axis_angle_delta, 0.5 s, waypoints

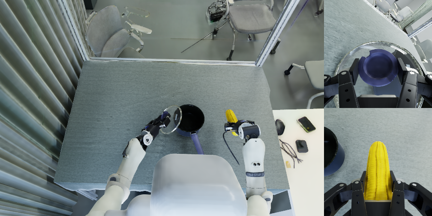R 493 -304 166, 58 3 -82, 15 -99 6, 46. L 560 38 91, 81 -50 -31, -17 -71 68, 62. Camera -16 34 1227, 48 2 -88, 3 -100 0

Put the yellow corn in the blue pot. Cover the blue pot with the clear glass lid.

right position: 0.4 1.6 0.0; rotation: -0.02 0.44 0.90 3.4; gripper: 0.1
left position: -0.7 4.8 5.6; rotation: 0.99 -0.03 -0.12 11.8; gripper: 2.0
